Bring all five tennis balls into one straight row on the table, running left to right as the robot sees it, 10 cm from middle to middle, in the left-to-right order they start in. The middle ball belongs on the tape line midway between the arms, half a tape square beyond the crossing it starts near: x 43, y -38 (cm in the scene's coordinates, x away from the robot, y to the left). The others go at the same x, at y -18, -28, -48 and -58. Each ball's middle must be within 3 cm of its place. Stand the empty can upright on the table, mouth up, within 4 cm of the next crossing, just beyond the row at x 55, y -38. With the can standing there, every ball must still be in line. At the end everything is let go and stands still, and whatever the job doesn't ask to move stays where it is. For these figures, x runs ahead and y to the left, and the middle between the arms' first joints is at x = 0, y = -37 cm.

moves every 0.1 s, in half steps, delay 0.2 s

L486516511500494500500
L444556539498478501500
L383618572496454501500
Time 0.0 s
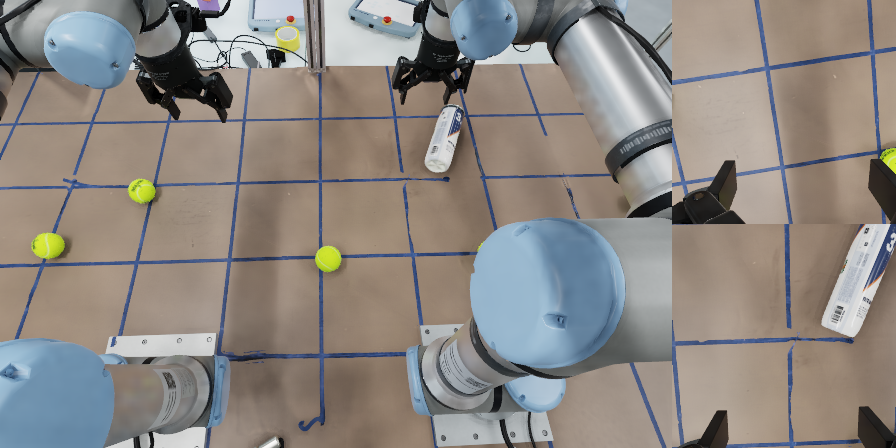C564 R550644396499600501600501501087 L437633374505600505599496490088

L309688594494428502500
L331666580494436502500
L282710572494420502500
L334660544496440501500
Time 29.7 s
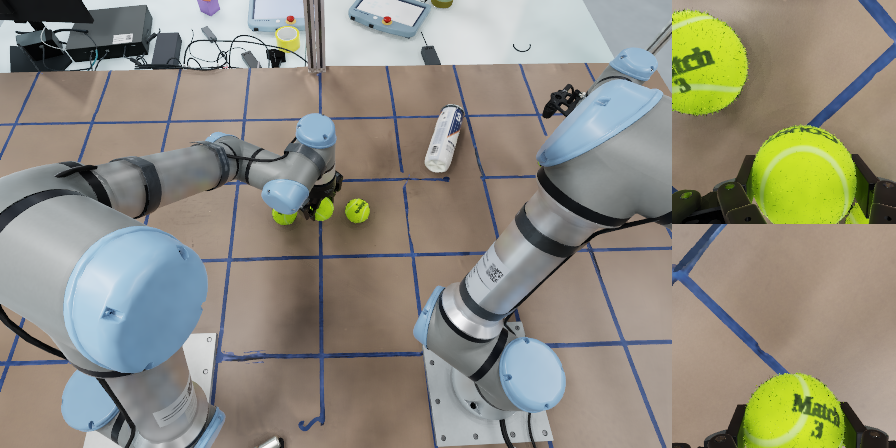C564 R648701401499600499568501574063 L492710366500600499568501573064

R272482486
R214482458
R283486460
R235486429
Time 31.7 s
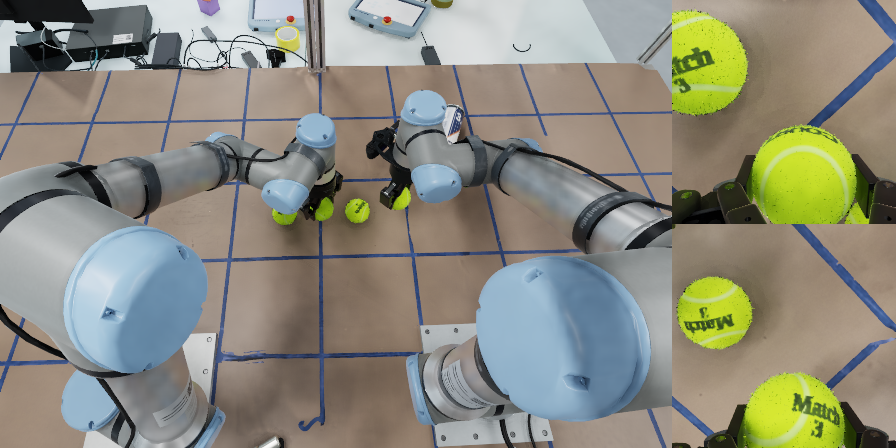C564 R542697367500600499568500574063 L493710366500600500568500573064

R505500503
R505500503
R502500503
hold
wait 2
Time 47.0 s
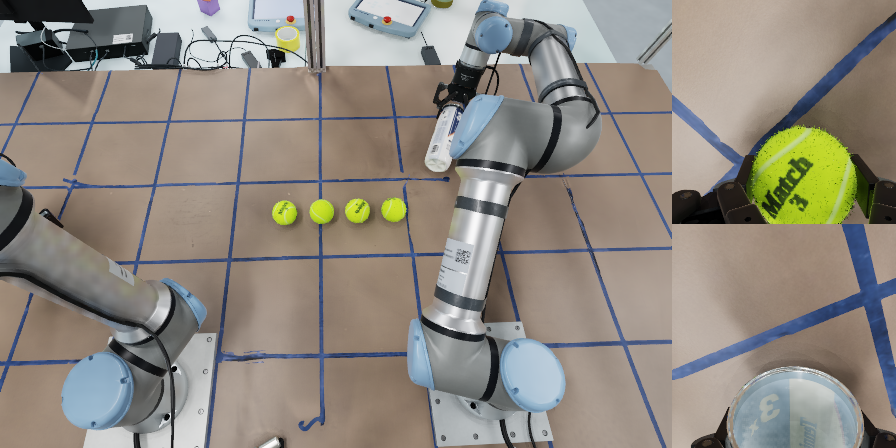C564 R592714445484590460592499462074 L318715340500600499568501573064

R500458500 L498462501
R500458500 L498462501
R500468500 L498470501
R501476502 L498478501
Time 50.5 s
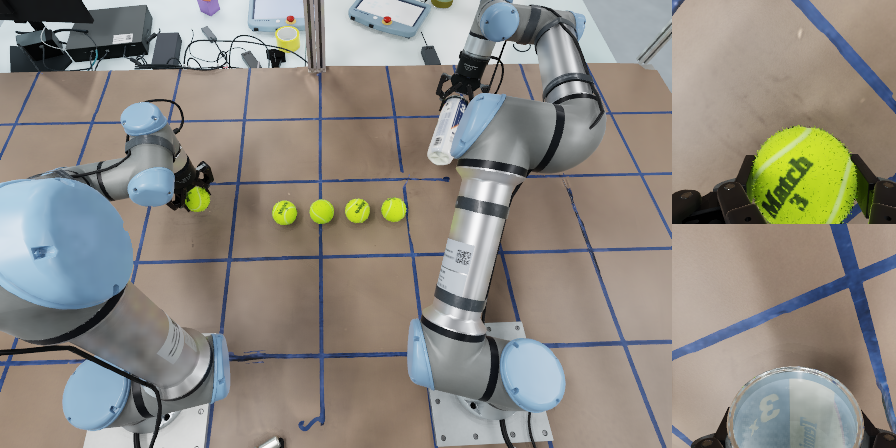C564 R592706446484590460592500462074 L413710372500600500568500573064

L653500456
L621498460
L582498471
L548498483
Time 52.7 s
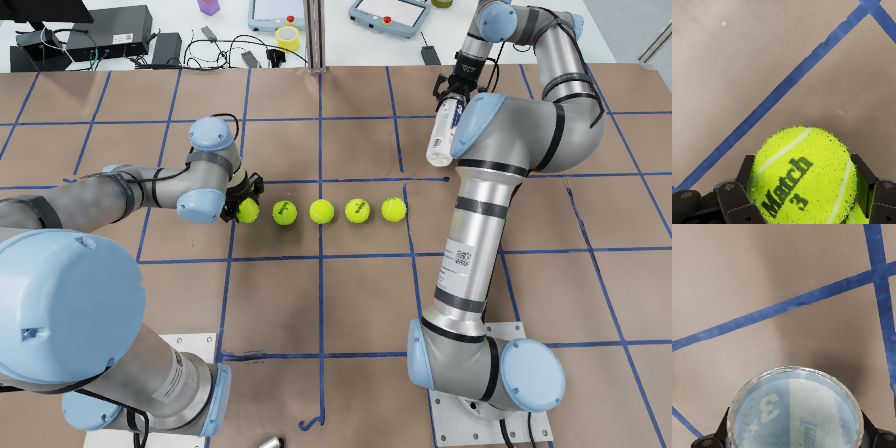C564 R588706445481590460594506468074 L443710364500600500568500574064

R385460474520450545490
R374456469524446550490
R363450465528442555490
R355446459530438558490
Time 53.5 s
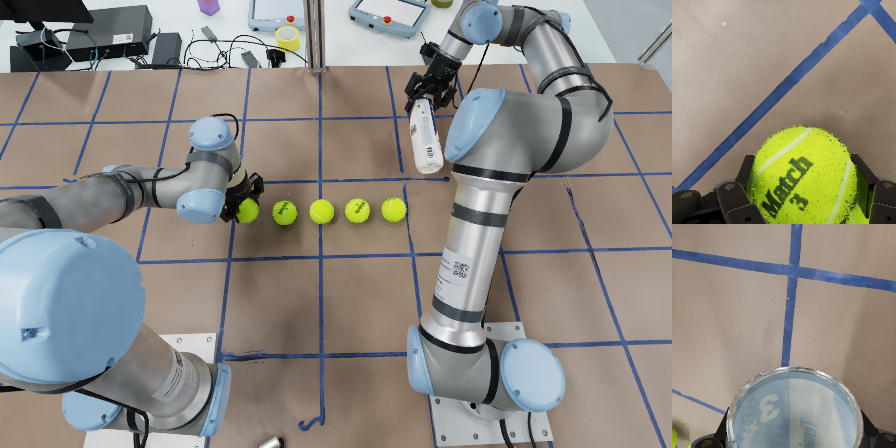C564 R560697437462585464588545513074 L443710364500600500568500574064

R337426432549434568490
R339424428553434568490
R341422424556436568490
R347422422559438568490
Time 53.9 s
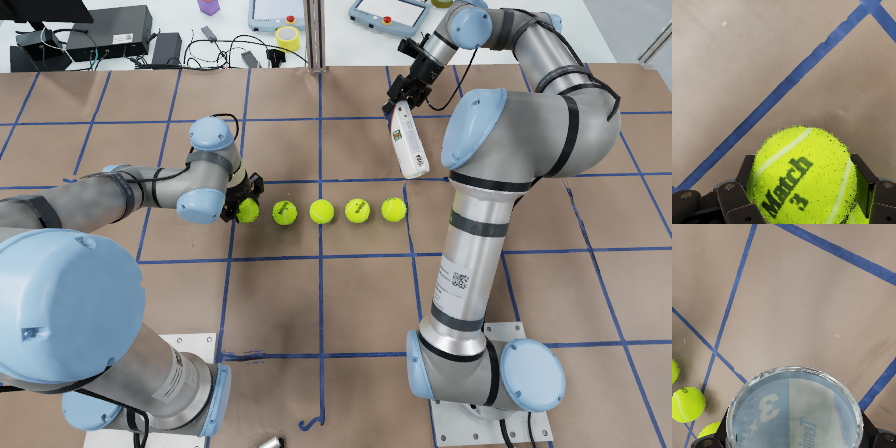C564 R540690430448578465565562544074 L443710364500600500568500574064

R352420418560440567490
R359422418562444566490
R365422416562448563490
R373424417563452560490
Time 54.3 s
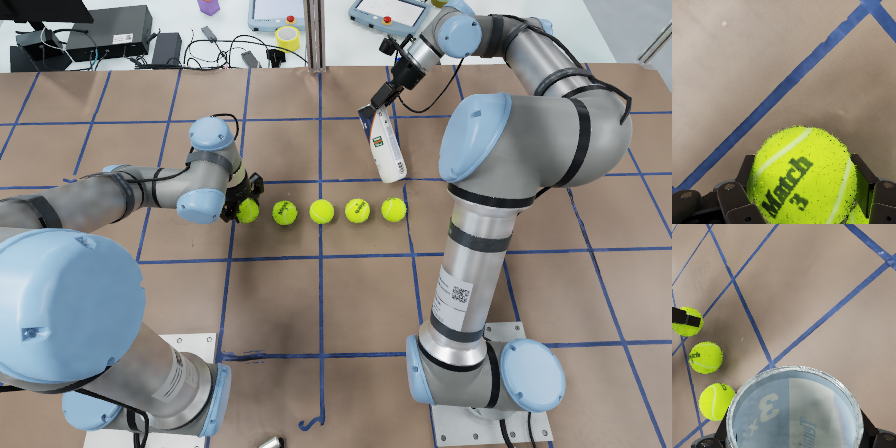C564 R522681421436569468531562572074 L443710364500600500568500574064

R382426418561456559490
R391428420559460555490
R401432423558464551490
R410436428554470546490
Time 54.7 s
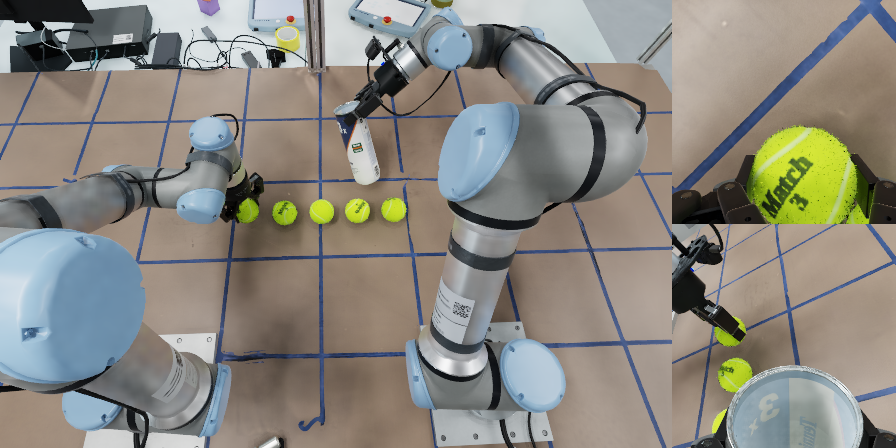C564 R506672411426559470500546589074 L443710364500600500568500574064

R421442432552474543490
R432448439545478538490
R442454446540480535490
R453460456535484528490
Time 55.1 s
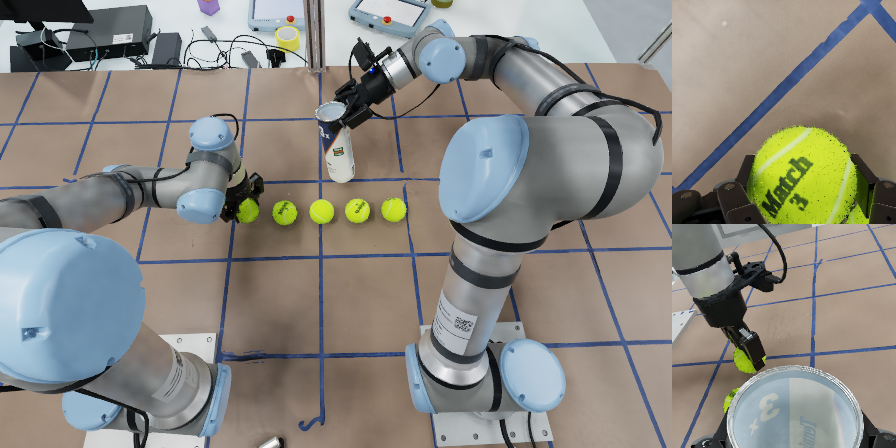C564 R495665402418550471481523595074 L443710364500600500568500574064

R462468464527488522490
R473474473520492515490
R482482484513496510490
R490488490508498507490
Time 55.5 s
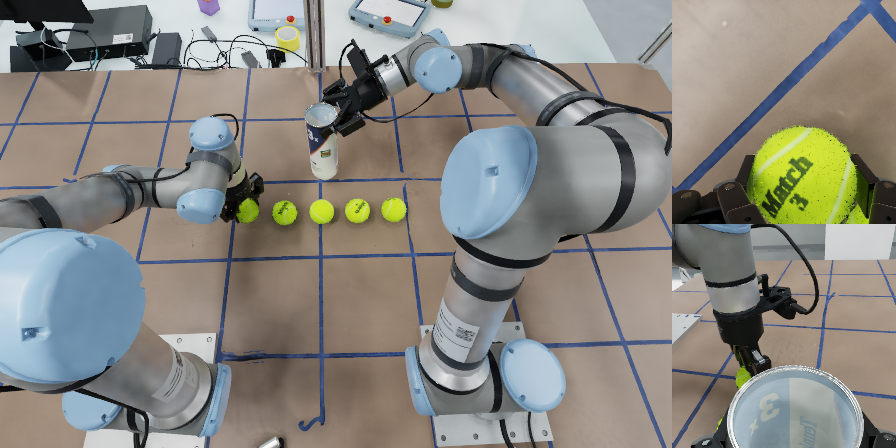C564 R489661396415544472472506596074 L443710364500600500568500574064

R493492495505498503490
R498494497
R499494498
R499494498
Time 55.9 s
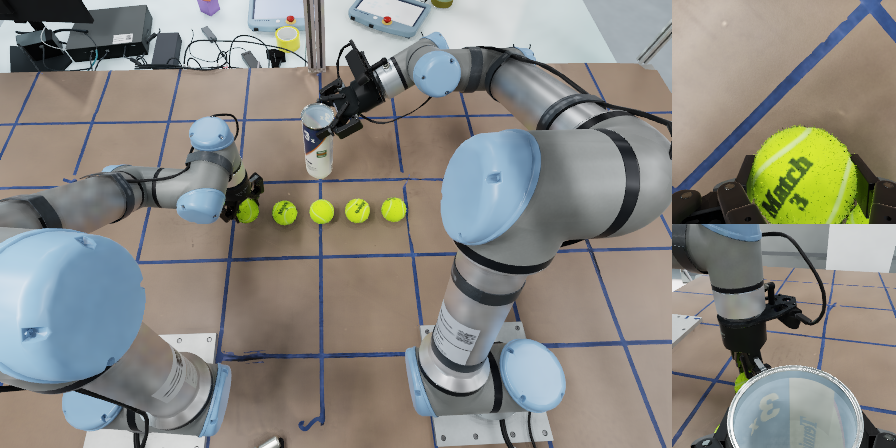C564 R488659395414542473470501596074 L443710364500600500568500574064

R500496500
hold
hold
hold
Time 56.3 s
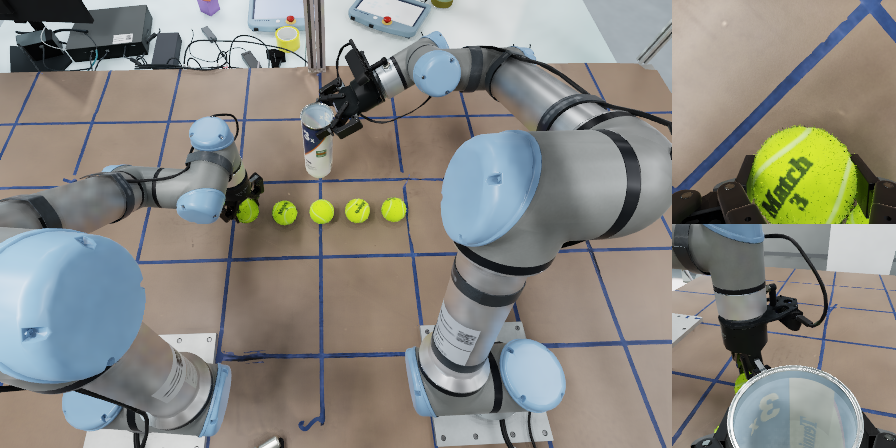C564 R487659395414542473470500595074 L443710364500600500568500574064

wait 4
R500512500 L500502500
R500522500 L499506498
R500530500500500497490 L497508500
R500540500 L499512498
R500542500 L499514498
R499544498 L499514498
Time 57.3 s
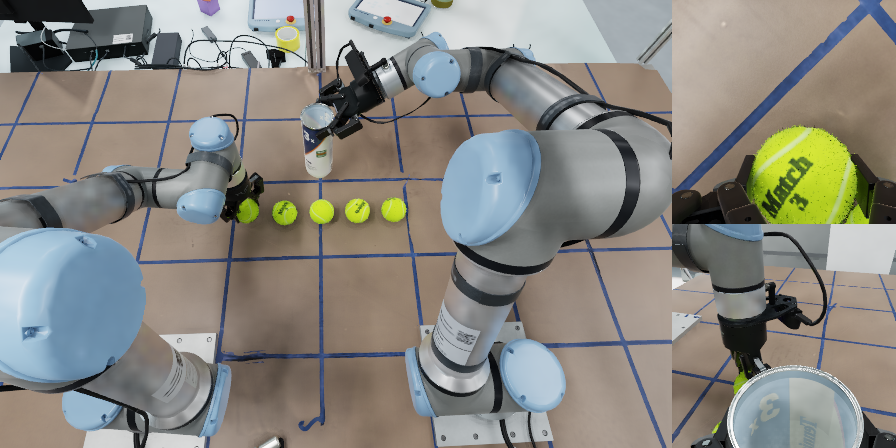C564 R488660395414543473470500595074 L443711364500600500568500574064

R499544498 L499514498
R499544498500500497490 L499514498
R499544498 L499514498499502498490
R500544497 L499514498
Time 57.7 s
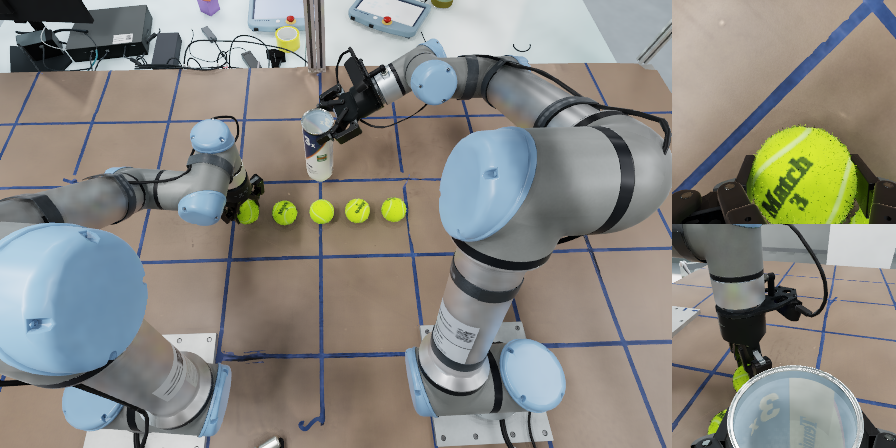C564 R488665395414543473470500595074 L443712364500600500568500574064

R500544497 L499514498
R499544498500500497490 L499514498
R499538498 L499514498
R499532498 L499514498
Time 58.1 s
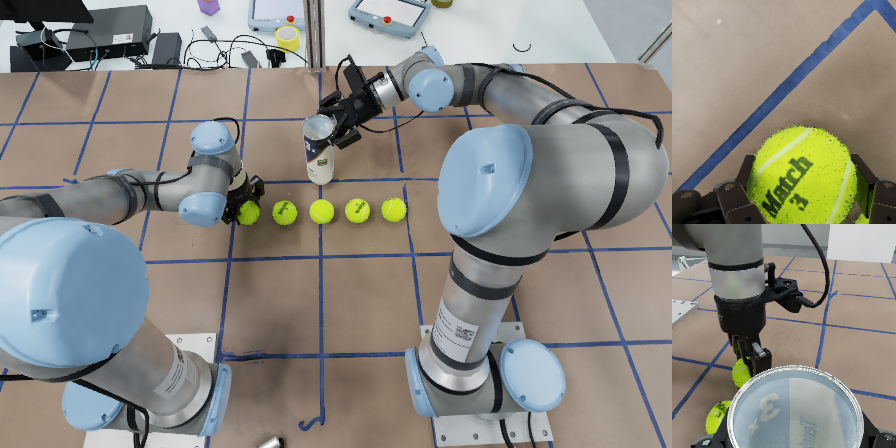C564 R488669395414544473470500595074 L443714364500600500568500573064

R499522498 L499512498
R499516498 L499508498
R499512498500500500514 L499506498500500500524
R499510498500500500513 L499506498500500500524
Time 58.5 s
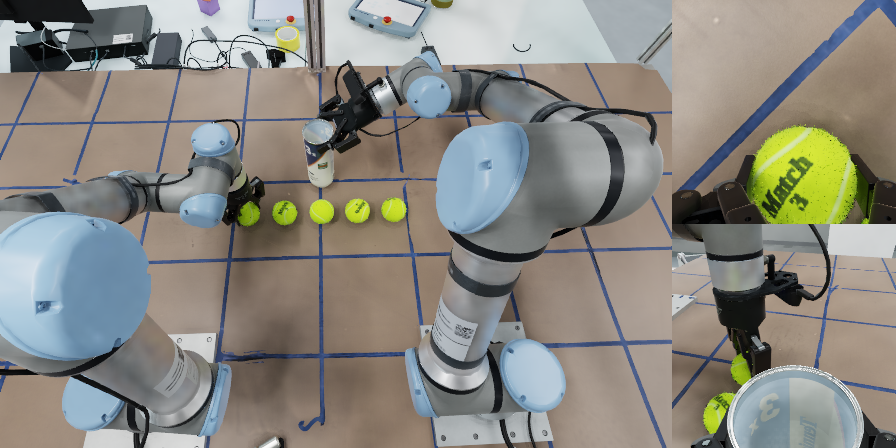C564 R488673395415545474470500595074 L443715364500600500568500573064

R499508498500500500513 L499502498500500500524
R500504497500500500513 L499500498500500500524
R504494499500500500510 L500488500500500500522
R508484501 L500478500500500500506
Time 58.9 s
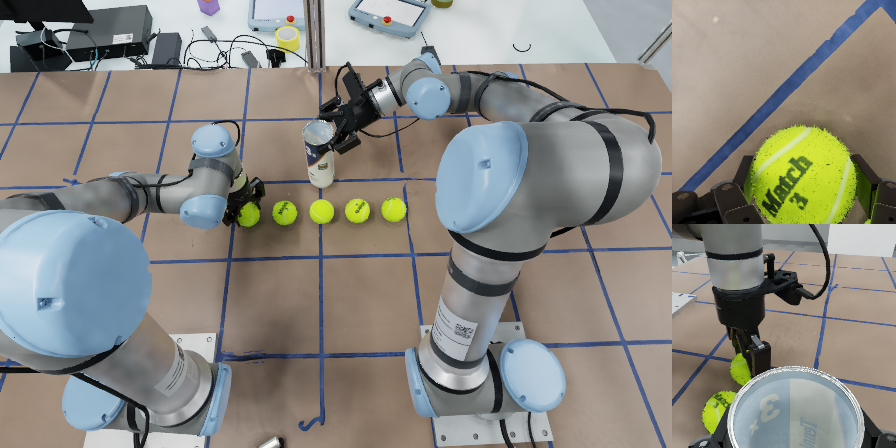C564 R488674395415545474470500596082 L443715364500600500568500573074

R511474501 L500468500
R514466504 L500460503
R515464506 L500456503
R517464505 L500454503
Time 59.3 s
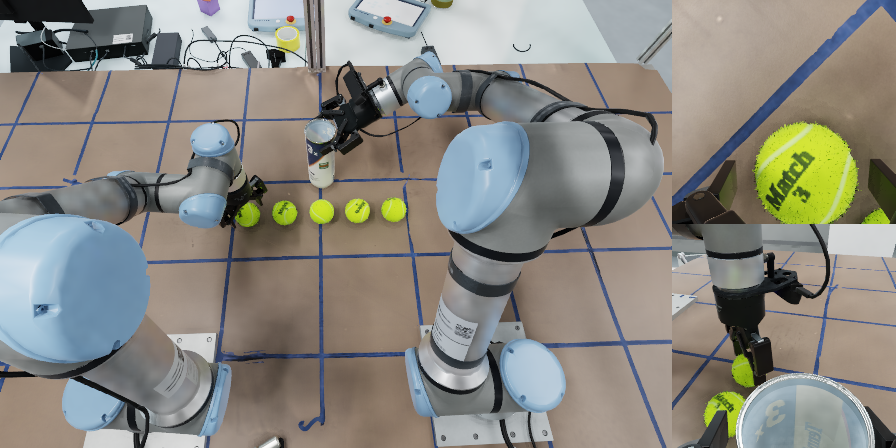C564 R488672395415545473470500596087 L442714363500600500568500573087

R517464505 L500454503
R517462505 L500454503
R517462505 L500454503
R517462505 L500454503
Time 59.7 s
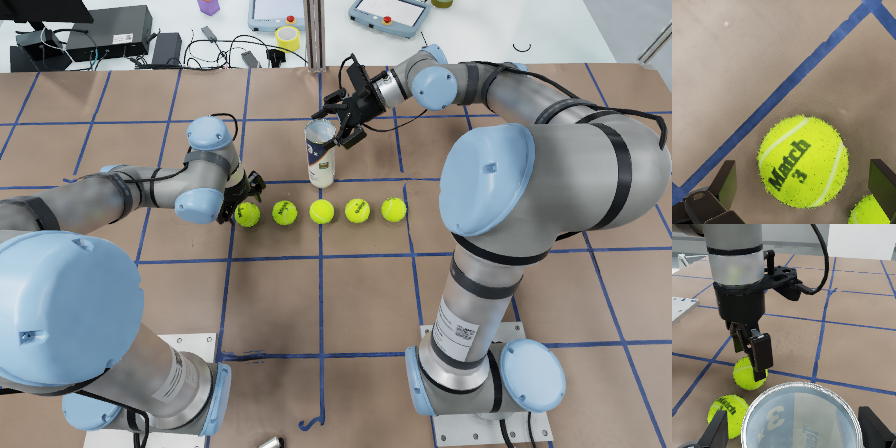C564 R490668396415545474470500596087 L442709364500600500568500573087

R517462505 L500454503
R517464505 L500454503
R517464505 L500454503
R517464505 L500454503
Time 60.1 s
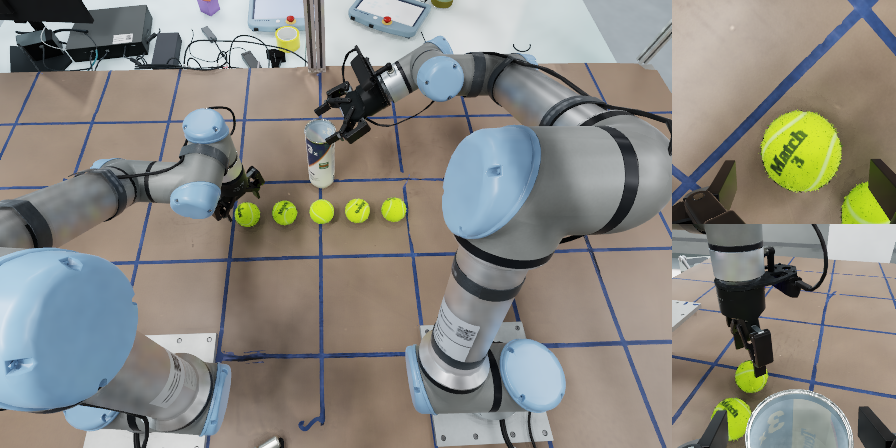C564 R492664396415545474470500596087 L442704364500600500568500573087

R517464505 L500454503
R517462505 L500454503
R512472503 L501464502
R508480501 L501474502
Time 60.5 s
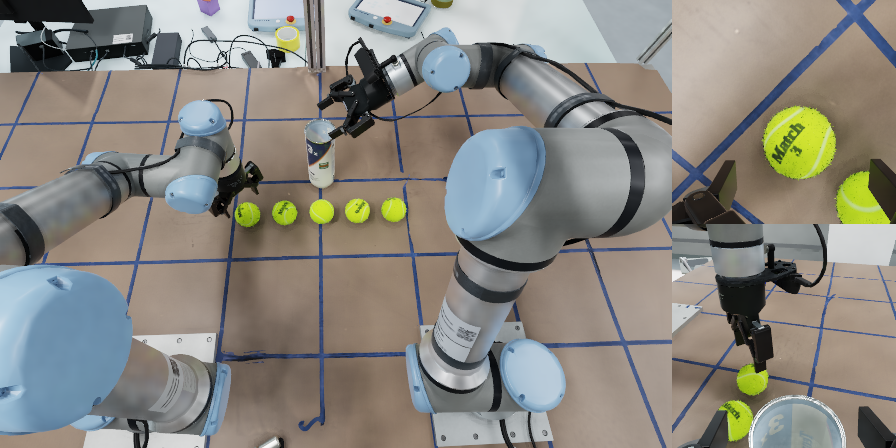C564 R494660397415545474470500596087 L442699364500600500568500573087

R506488501 L501482502
R503494500 L501488502
R501496502 L501492502
L501494502
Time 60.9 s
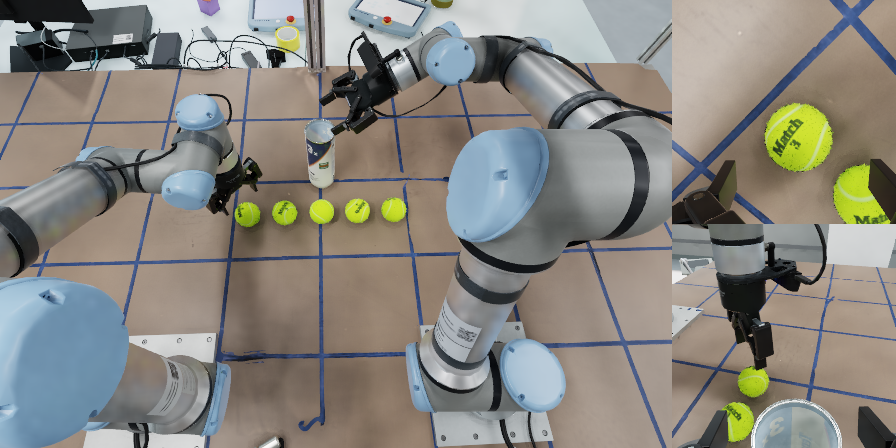C564 R495657397415545474470500596087 L442696364500600500568500573087

hold
hold
hold
hold
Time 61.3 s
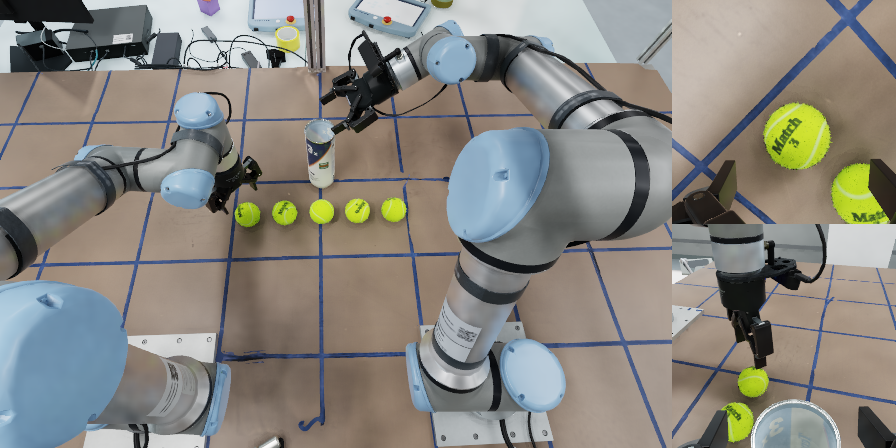C564 R495656397415545474470500596087 L442695364500600500568500573087

hold
hold
hold
hold
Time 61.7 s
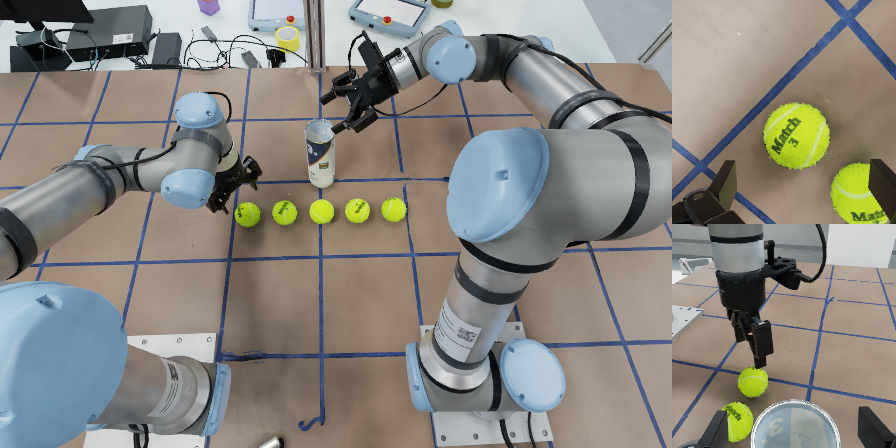C564 R495656397415545474470500596087 L443695364500600500568500573087

hold
hold
hold
hold
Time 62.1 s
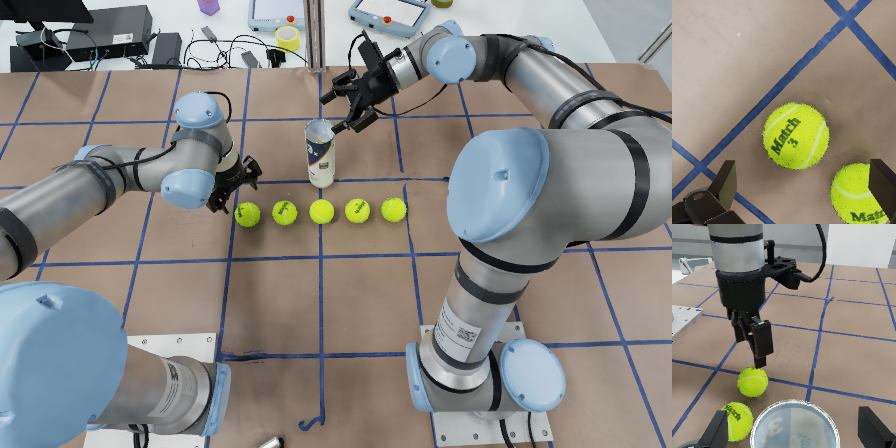C564 R495656397415545474470500596087 L443695364500600500568499573087

hold
hold
hold
hold
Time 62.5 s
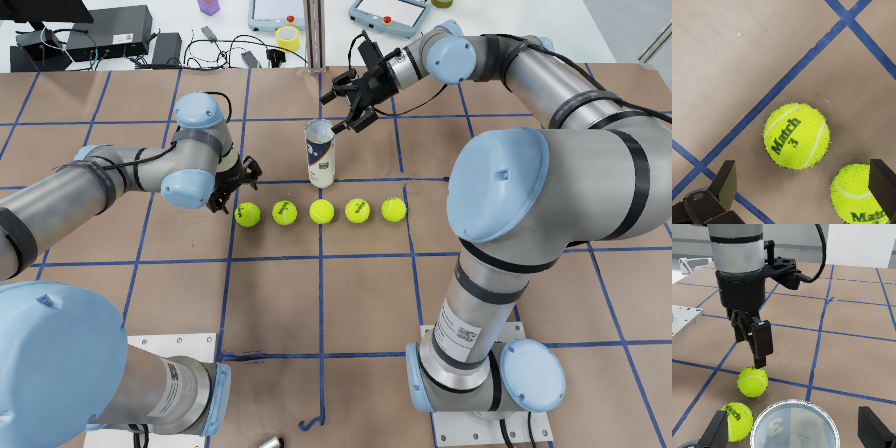C564 R495656397415545474470500596087 L443695364500600500568500573087

done
